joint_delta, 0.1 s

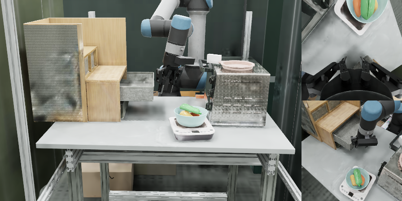R joints -193 -93 113 -112 -102 -59, 465 -25 126, -1 -21 -98, 71 -69 15, 45. Camera 1882 -26 515, -95 -4 -30, -4 100 0

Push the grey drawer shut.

R491501506485478489500
